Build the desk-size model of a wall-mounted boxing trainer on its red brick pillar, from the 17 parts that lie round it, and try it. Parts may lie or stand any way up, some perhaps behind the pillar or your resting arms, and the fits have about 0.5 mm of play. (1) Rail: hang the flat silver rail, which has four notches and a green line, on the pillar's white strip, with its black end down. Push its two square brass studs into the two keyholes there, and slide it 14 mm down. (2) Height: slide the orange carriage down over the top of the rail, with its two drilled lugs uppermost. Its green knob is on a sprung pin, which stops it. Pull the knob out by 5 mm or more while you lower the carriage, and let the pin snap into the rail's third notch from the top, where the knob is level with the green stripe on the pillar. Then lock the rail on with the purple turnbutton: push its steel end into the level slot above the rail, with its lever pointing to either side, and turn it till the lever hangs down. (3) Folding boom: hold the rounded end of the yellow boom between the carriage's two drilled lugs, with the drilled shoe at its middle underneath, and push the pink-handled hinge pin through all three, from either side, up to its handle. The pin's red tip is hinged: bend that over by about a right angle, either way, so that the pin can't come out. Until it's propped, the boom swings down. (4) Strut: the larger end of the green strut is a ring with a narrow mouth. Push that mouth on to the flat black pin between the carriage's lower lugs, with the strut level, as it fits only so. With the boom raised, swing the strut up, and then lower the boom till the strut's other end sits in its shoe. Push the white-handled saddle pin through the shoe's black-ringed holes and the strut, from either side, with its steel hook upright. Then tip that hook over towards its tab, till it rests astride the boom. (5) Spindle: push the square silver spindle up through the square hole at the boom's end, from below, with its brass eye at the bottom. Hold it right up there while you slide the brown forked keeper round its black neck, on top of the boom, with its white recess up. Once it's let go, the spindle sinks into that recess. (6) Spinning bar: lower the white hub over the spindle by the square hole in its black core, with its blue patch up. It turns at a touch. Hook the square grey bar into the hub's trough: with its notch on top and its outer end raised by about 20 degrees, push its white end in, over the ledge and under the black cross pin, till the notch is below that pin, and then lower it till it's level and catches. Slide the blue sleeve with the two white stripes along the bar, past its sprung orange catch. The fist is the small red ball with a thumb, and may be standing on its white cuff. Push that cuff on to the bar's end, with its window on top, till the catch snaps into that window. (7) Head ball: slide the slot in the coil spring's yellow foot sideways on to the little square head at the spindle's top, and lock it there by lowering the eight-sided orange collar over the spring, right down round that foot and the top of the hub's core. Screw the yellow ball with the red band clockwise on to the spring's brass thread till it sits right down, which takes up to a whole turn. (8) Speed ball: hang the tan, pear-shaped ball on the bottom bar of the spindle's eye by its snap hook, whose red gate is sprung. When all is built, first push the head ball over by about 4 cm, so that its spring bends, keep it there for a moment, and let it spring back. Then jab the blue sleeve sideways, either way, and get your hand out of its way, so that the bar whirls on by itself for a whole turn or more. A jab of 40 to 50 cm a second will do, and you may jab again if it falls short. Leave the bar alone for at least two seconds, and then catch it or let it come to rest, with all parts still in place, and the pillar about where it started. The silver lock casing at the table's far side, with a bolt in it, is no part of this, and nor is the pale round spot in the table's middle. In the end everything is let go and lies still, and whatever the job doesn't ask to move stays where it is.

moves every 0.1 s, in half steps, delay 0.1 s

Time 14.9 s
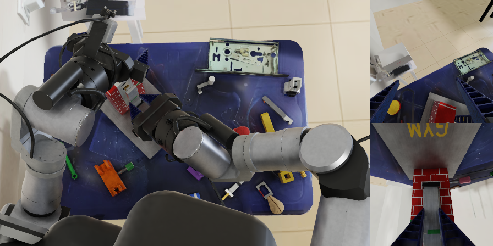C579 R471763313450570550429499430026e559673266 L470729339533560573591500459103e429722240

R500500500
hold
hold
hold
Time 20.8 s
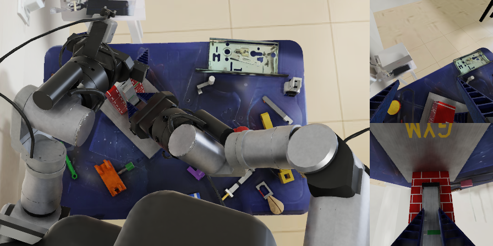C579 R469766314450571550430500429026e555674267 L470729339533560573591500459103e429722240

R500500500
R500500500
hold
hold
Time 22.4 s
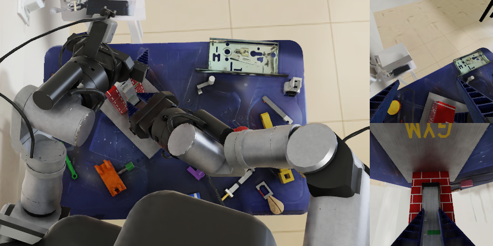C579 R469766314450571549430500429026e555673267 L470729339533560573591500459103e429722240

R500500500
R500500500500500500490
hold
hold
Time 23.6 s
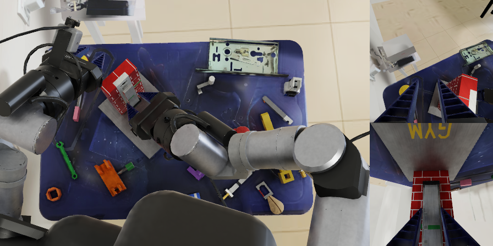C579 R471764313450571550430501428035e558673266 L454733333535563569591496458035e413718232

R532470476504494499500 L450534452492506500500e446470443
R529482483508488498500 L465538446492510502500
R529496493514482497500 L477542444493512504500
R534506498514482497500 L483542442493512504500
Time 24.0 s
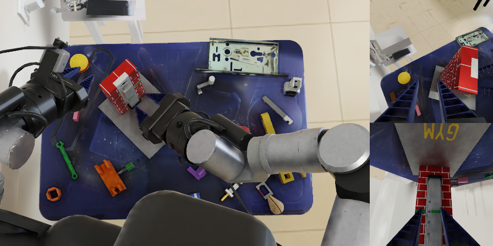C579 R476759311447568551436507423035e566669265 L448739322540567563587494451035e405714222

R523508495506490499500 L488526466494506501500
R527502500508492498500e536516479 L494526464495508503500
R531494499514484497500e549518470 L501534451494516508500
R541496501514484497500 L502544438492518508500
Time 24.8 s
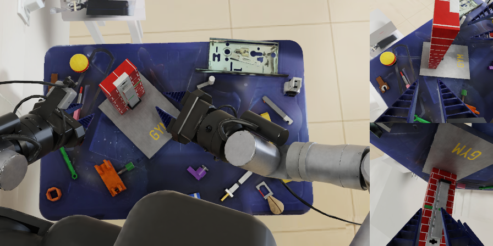C579 R488757311439561550455525414035e581673256 L447752304545575549577495437035e401707208

R531496499508492498500e532516468 L510526465495512505500
R533490499508494498500 L512526464495510505500
R547484498515488493500 L518538453494514510500
R559484497516486490500 L526544445492518512500
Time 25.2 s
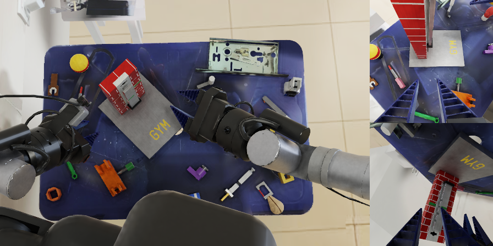C579 R497755312437559551464536414035e589674249 L450759295545579542571497429035e401706205

R532490495509492496500 L517524467495510507500
R536486496509494496500 L521524466495508505500
R552480492514488491500 L525538455492514510500
R567478497516490488500 L533544445490516510500
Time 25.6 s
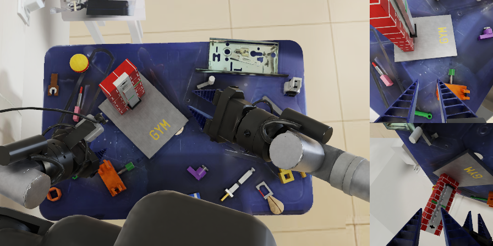C579 R506751311436557552473547416035e596674242 L454766287542584535564499423035e403706203

R536486494509494494500 L522524468495508507500
R536484494509496494500 L524524470495508507500
R551478490512492489500 L528534461494512510500
R566474493513492487500 L536540451492514510500
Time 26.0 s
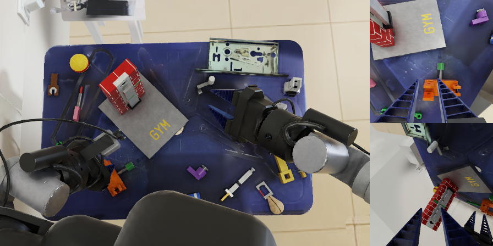C579 R517747311438557553482556419035e602672234 L458773279538588528558501419035e405707202

R542482495508494492500 L523526468494508508500
R542482495508496490500 L513508487e492500510
R555478491513492485500 Le482496510
R566474491514492482500
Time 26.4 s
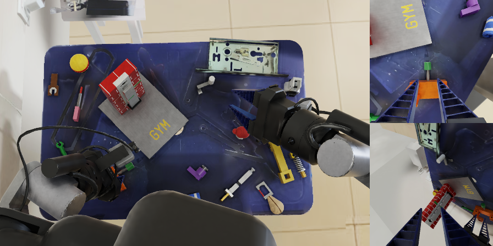C579 R528743310440558555492564424035e607668227 L462778274535591523554500416035e407708202

R541484493508496490500
R541482493506496488500
R555478488509496484500
R566474491512496481500
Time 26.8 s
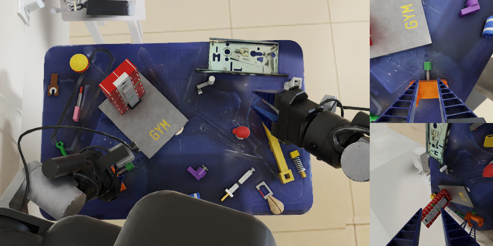C579 R539739309445560558503570429035e610663220 L462778274535591523554500416035e406708203

R537486490508496488500
R539486491505498487500
R554480486508496480500
R562478486509496477500
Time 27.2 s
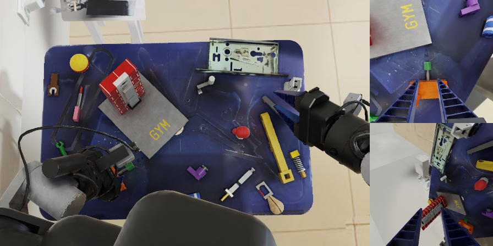C579 R550735307451563561514574434035e612657214 L462778274535591523554500416035e406708203

R558480483507496476500
R560480482506498474500 Le491496504
R551484482505498478500 Le491496504
R552486478503498477500
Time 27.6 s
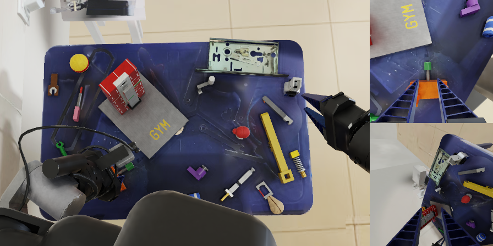C579 R564730304462567564529574439035e613647208 L462778274535591523554500416035e405708204

R560486474504498470500
R545490480503498477500
R542492476499498476500
R554492469499500469500
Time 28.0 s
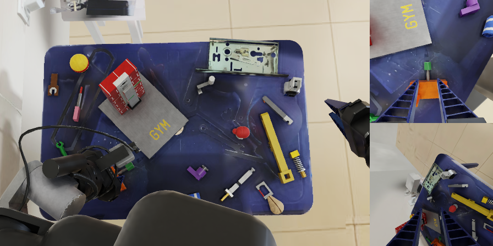C579 R575727301475572565544568442035e612640203 L462778274535591523554500416035e405708204

R536494477499500480500
R529500475498498482500
R537498473497500476500
R533498474497500478500
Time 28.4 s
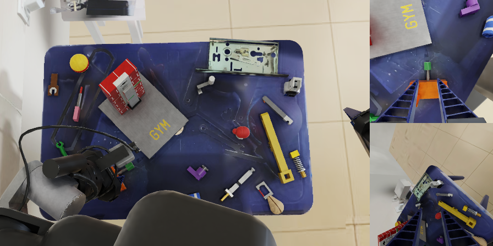C579 R585726296488575565556559442035e611636198 L462778274536591523554500416035e405708204

R513496487499498488500
R513500487498500490500
R515500486497500488500
R513500487498500490500
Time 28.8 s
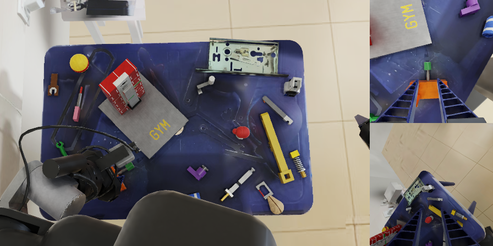C579 R590726293497577564563551441035e611634195 L462778274536591523554500416035e405708204

R509498488498500492500
R510500490499502494500
R508500492499502494500
R508502490497500495500
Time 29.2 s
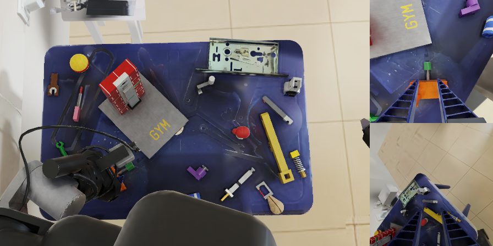C579 R593726291502578563565547441035e610633194 L462778274536591523554500416035e405708204

R506500490499500494500
R506500492499500494500
R500502492
R499500496
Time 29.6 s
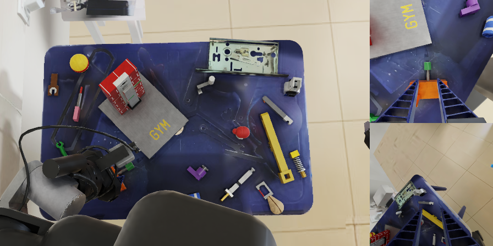C579 R594726290505578562568543440035e610633194 L462778274536591523554500416035e405708204

hold
hold
hold
L505514505
L512528508
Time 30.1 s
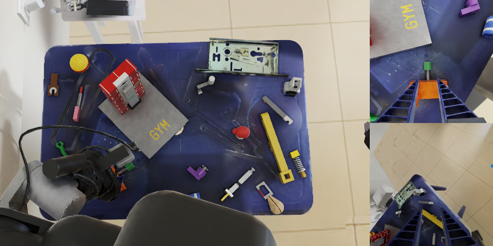C579 R594726289505578562568543440035e610633194 L462778274536591523554500416035e405708204

L514534509
L512532508
L510526508
L510520506502500500500
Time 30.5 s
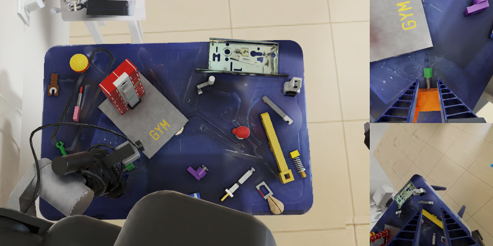C579 R594726289505578562568543440035e610633194 L465784276536591523554500416035e407710206

L507512503e494500508
L504510499e492500510
L503512503
L503512503
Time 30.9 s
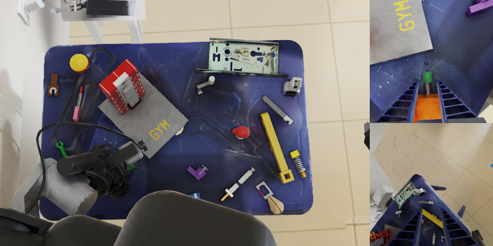C579 R594726289505578562568543440035e610633194 L466787276536590524554501416035e407711207

L505510503
L505510503
L507510503
L504508501
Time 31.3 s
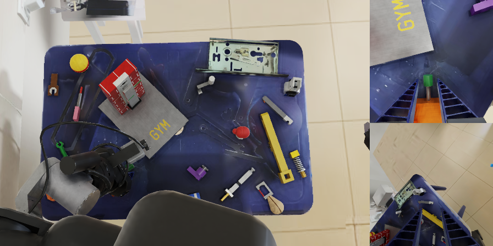C579 R594726289505578562568543440035e610633194 L467789277536590524554501416035e408712208

Le494500508
Le492498508
hold
hold
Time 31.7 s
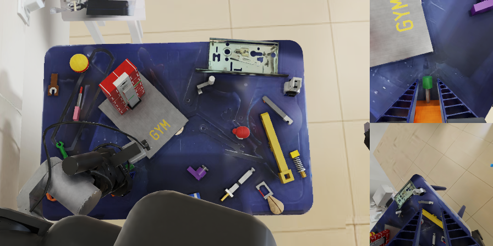C579 R594726289505578562568543440035e610633194 L467790277536590524554501416035e407712209

hold
L498500500500500500466
L498500500500500500466
L498500500500500500481
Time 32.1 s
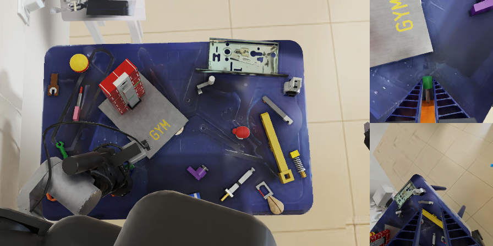C579 R594726289505578562568543440035e610633194 L467790277536590524554501416018e407712209

L498500500500500500485
L498500500500500500485
L500500500500500500485
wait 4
L500488500
L500474500
L517458511500502498490
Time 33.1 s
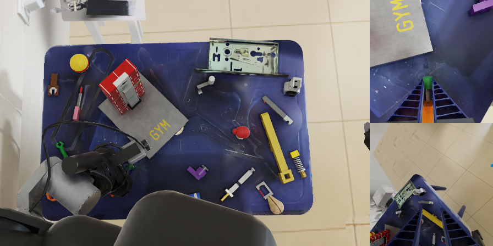C579 R594726289505578562568543440035e610633194 L467789277536590523554501416016e407712210

L533450517499504496490
L554462531501508494490
L565482532501510494490
L567490532499510494490
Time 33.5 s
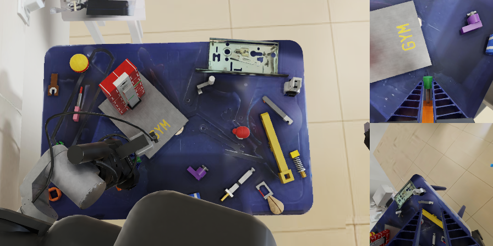C579 R594726289505578562568543440035e610633194 L474781281539590521550499414016e409715216

L566492530497512495490e524522568
L567494534499512494490e523518573
L565496532499514496490
L564496530499514496490
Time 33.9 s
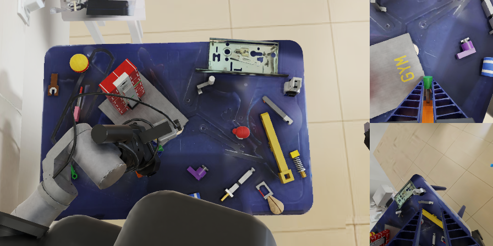C579 R594726289505578562568543440035e610633194 L488780287543589516543496410016e415719230

L567496532500514498490
L564498530500514498490
L568498530502514498490e531496573
L566498530500514500490e532492577
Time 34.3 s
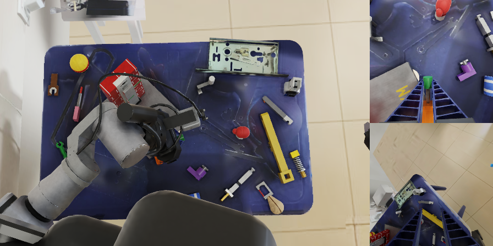C579 R594726289505578562568543440035e610633194 L501780294546588511534495406016e424721242

L563498533500516502490
L565500532502514502490
L566502530502514502490
L564502528503514503490e544474568
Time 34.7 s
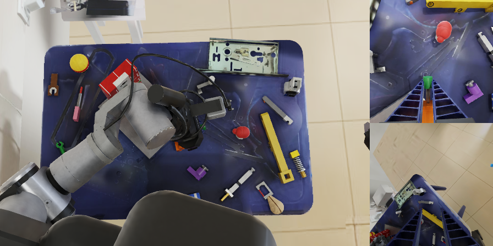C579 R594726289505578562568543440035e610633194 L514780301546588507524496403016e433719256

L562502529503512503490e542470568
L552504529505512505490
L546504522503510503490
L538502516503508503490
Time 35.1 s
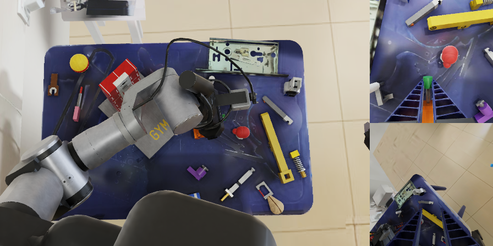C579 R594726289505578562568543440035e610633194 L526781307545589506515499401016e442714267

L525502513502506502490e520476532
L518508506e507478531
L506516509501502504490
L507516503
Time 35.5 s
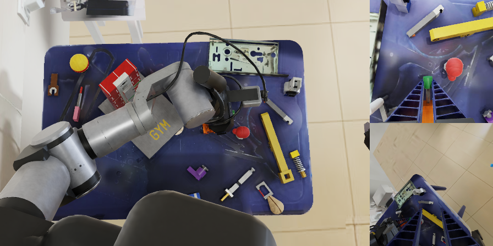C579 R594726289505578562568543440035e610633194 L531782309544590505512500401016e447710272

L510510500
L508510500500502500490
L508508500e502486518
L508508500e501484520
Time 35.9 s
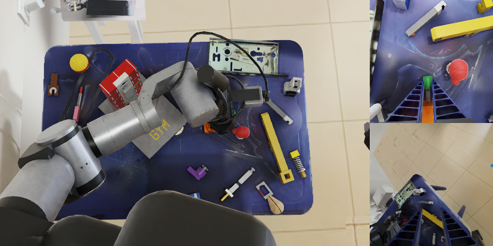C579 R594726289505578562568543440035e610633194 L532785309543590504511499401016e449709273

L503510505502504502490
L502506502
L504500499
L505498497
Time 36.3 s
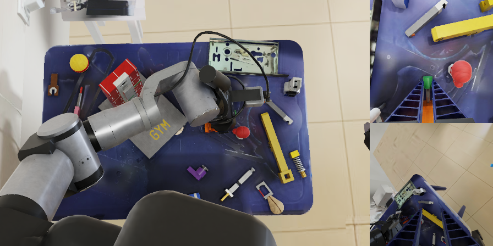C579 R594726289505578562568543440035e610633194 L532787310543590504510500401016e449707275

L505498497
L505498497
L504498499
L502498500
hold
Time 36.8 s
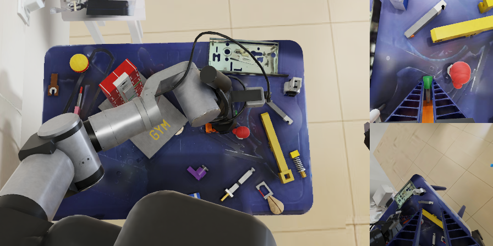C579 R594726289505578562568543440035e610633194 L533786310543590504510500400016e450707275

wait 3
L500504500
L500506498
L500510498
L500512498
L497512497e496492511
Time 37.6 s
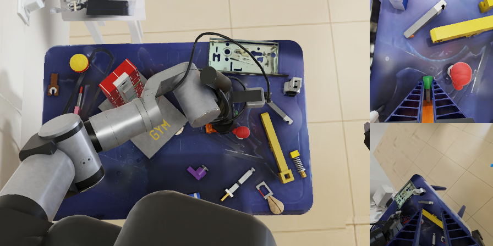C579 R594726289505578562568543440035e610633194 L533788310543590504510500400016e450707275

L499510496e497490513
L497508505
L498506502
L500504500
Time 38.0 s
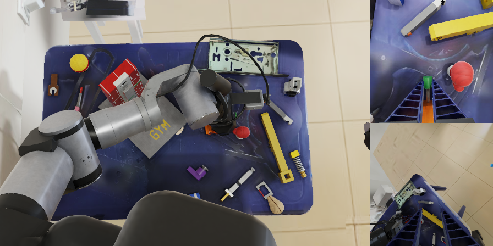C579 R594726289505578562568543440035e610633194 L533790309543590504510500401016e450706277

L502504500
L500506500
L500500500
hold
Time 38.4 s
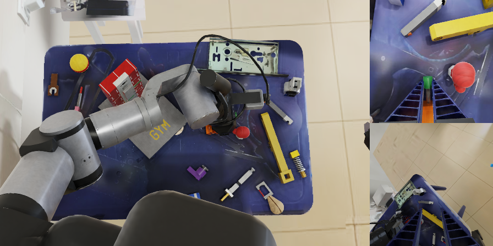C579 R594726289505578562568543440035e610633194 L533790309543590504510500400016e450706276

hold
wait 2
R482512502495496497522 L500502500500500500515
R466522504490490494522 L500502500500500500515
R447530510488484492511 L498496500500500500511
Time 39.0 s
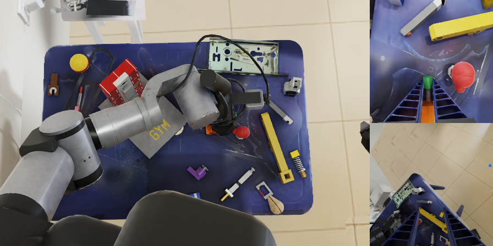C579 R592728289506580560569540440051e611634196 L533790309543590504510500400023e450706277

R443536511486484491500 L496490501
R439536512486484491500 L494490501
R441534511488482491500 L485476499e473490516
R443536513488482491500 L479462499e462486521
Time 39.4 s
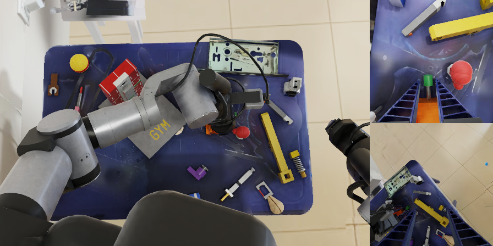C579 R580735291504586551579529445057e612641209 L532788309543590504510500401029e448706277

R445538511486484493500 L480458503
R446538508484482493500 L479452509503494497500
R446538508484482493500 L472444523505488497500
R447538510486484493500 L469442526503488497500
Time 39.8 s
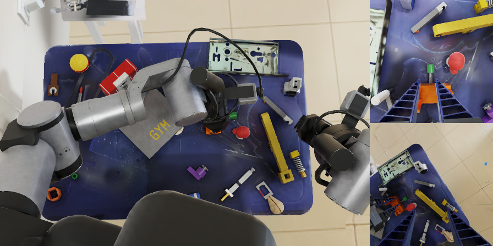C579 R568743293503590543587519454057e609649224 L527778311543590507514501401029e440704281

R445540511486482493500e472544566 L471442527503488497500
R445540509484482493500e467544563 L469444528505486497500
R445538509485484495500 L470446529505486495500
R445536512487482495500 L466446530505486495500
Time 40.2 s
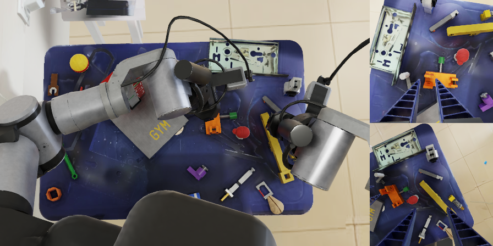C579 R556751294502595533593510465057e603657238 L520766317544589514524504403029e431701282

R447540510487482495500 L464446531505484495500
R449538510487482495500 L466448530505486495500
R448538508485482495500 L464450533505486495500
R447540510485482497500 L462450533505484495500
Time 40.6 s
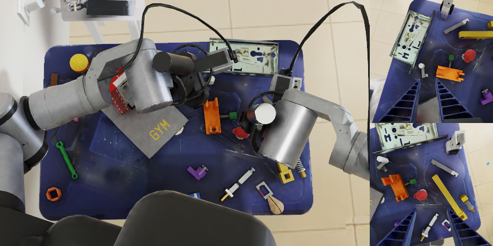C579 R544759296501597523597504478057e593663250 L513755323546586522534506406029e424699283

R449540510487482497500 L464450531505484495500
R449538510487482497500 L464450533505484495500e474496494
R447540510485482497500 L462450533505484493500e473496492
R449540512485484497500 L461452536506484492500
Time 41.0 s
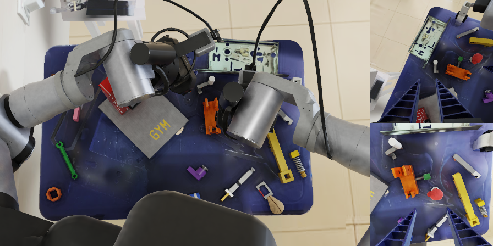C579 R532767298500599512600501493057e580669258 L505745330546583530546507411029e417696283

R451538511485484499500e429540522 L459454534506484492500
R449538510485482499500e424542517 L459454534505484493500
R446540508486484501500 L459454536505484493500
R471522507494492499500 L459454538506482492500
